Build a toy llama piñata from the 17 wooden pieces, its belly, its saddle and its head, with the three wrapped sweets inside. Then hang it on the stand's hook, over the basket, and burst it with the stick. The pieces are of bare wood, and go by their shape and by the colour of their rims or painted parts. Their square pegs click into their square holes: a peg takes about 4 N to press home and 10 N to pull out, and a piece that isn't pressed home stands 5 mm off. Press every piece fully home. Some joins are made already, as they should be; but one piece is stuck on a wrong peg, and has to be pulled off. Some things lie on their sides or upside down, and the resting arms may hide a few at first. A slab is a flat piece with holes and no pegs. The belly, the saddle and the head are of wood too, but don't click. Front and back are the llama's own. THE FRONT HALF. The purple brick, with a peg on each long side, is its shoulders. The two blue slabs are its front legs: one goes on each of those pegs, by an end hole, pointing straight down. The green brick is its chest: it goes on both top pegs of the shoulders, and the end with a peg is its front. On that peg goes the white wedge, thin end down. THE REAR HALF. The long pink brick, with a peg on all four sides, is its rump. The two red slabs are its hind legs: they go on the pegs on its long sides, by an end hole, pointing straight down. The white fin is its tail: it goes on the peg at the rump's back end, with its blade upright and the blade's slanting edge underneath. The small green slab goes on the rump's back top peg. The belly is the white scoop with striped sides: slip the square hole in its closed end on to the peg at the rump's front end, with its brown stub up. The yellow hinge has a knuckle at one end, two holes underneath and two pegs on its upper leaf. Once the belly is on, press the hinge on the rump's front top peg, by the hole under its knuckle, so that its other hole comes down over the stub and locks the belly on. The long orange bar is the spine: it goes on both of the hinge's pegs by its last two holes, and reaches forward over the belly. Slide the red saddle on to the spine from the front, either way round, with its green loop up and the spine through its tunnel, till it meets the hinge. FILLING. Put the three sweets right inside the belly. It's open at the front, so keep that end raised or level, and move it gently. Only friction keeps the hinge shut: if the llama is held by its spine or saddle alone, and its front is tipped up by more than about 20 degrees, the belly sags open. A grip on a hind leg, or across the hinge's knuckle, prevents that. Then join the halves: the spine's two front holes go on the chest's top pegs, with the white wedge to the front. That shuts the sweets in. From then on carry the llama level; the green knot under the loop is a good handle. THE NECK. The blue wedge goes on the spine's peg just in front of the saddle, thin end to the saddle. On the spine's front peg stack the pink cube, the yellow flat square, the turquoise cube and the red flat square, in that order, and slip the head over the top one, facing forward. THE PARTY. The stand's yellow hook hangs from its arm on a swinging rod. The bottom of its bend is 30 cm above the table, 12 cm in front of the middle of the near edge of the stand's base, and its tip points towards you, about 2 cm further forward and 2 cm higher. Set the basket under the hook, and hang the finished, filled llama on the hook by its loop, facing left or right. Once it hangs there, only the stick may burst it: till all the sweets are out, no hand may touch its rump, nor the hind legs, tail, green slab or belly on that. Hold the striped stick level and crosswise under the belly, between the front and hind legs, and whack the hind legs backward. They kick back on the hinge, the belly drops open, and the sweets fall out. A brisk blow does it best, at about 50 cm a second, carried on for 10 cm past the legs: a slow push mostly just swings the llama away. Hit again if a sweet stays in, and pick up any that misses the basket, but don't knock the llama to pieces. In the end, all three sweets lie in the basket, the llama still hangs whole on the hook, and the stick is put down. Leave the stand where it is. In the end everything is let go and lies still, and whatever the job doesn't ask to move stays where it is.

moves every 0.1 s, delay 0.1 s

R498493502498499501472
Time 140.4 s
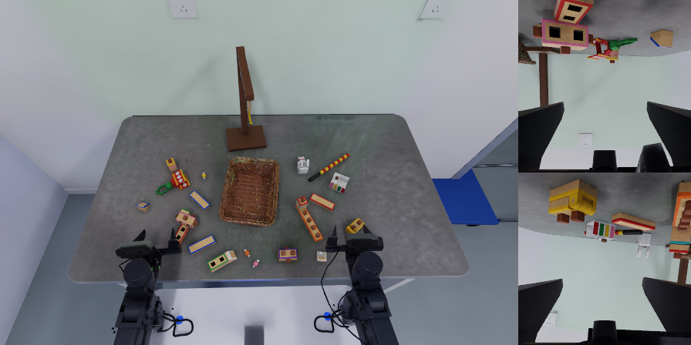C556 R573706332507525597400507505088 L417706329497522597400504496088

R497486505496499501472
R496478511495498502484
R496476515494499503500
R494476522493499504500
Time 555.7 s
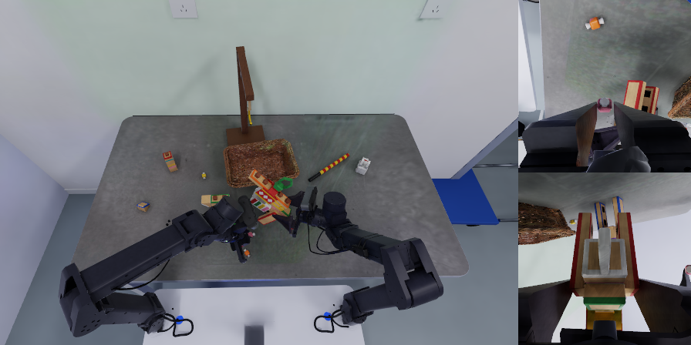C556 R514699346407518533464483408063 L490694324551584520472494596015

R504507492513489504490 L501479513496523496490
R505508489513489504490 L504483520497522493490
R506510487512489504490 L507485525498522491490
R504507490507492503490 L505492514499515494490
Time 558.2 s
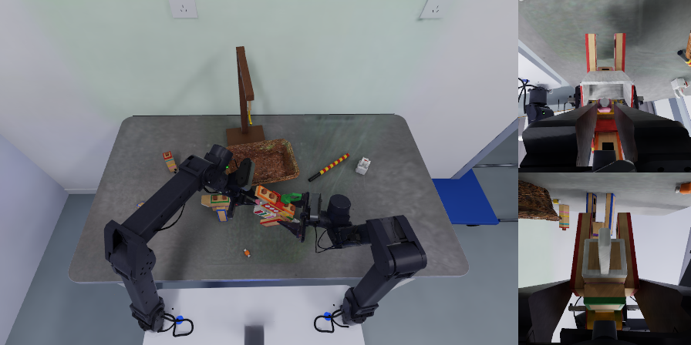C556 R517702343402505520480502402063 L497687347572568491520492598015

R500502498
R500502498
R500502498
R499502497
R499502497
R500502498
R500502498
R500502498
R499502498
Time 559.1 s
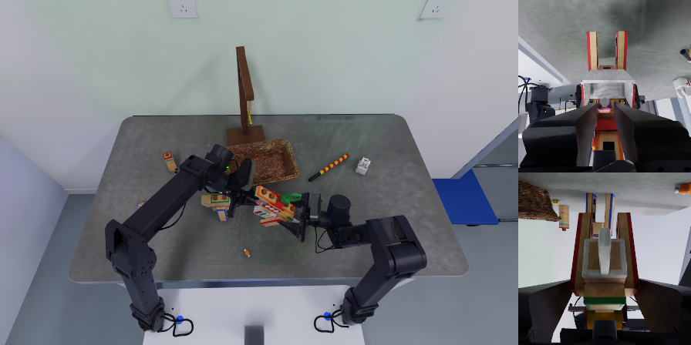C556 R517702343402505520481502402063 L497687347573568490520493598015

R499502498 L504503501
R500502498 L508506502499499500490
R500502498 L510508502
R499502498 L509508502
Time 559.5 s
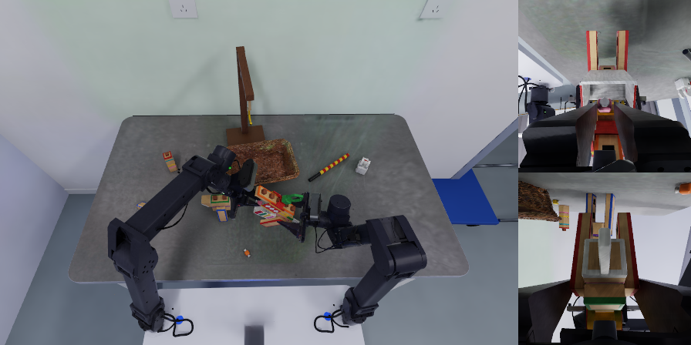C556 R517702343402505520481502402063 L499688347573568489521494598015

R499502498 L507508502
R500502498 L506508502
R500502498 L505508502
R500502498 L504508502
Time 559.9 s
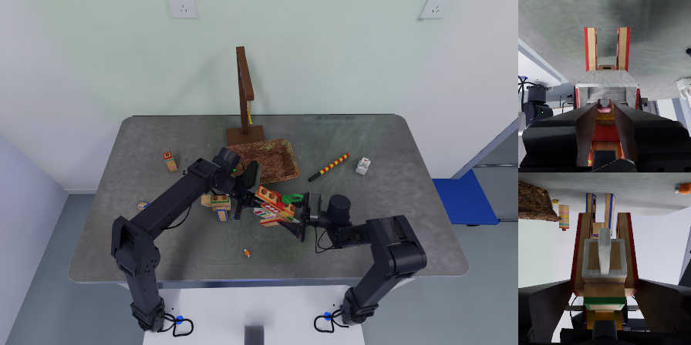C556 R517702343402505520481502402063 L502690346573567488521494598015

R500502498 L504508502
R499502498 L504507502
R499502497 L502505502
R500502498 L500503503
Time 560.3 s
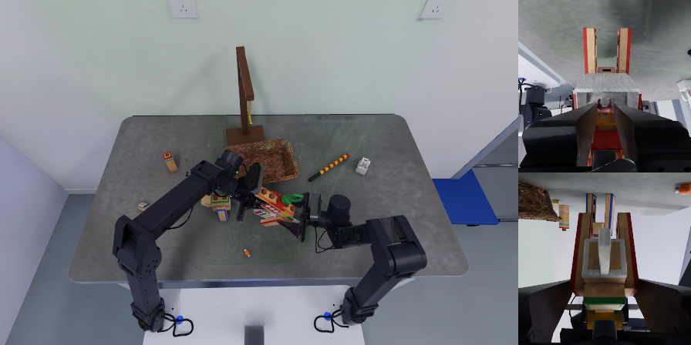C556 R517702343402505520481502402063 L504692346573567489520494598015

R500502498 L500502502
R499502498 L499502502
R499502498 L499502502
R500502498 L499502502
R500502498 L499502502
R499502498 L499502503
R499502498 L499502502
R500501498 L499501502
